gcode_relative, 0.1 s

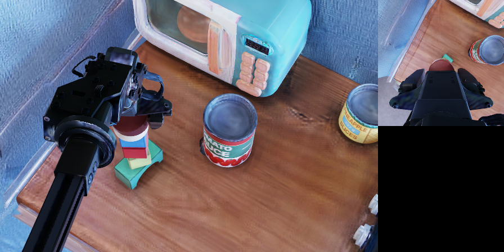R 329 147 159, 23 15 -96, 52 -86 -1, 51. Camera 94 -88 781, 37 24 -89, 55 -84 0

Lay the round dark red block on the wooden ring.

G91 G1 X-14.2 Y-6.1 Z10.5 A-0.8 B0.9 C0.2 S51.8
